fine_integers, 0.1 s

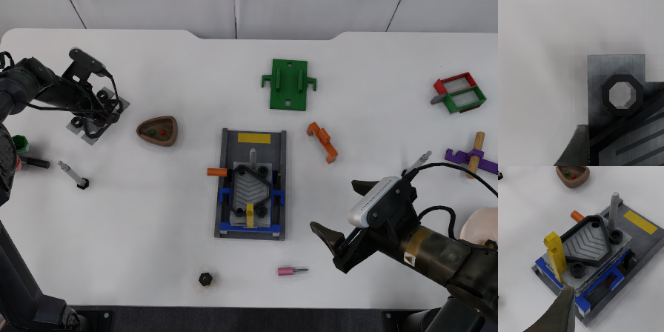R 180 -143 250, 57 57 -59, 68 -73 -6, 93. L 474 332 66, 31 -20 -93, -57 -82 -1, 79. Camera -1 1 858, 38 0 -92, -1 -100 0
17964,-14290,24956,-23474,-8871,-11544,9319,47354,33234,6627,28508,-8854,5500,7939

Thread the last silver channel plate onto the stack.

17980,-14301,24964,-23476,-8881,-11552,9308,46632,30195,13059,28652,-8768,6266,3826
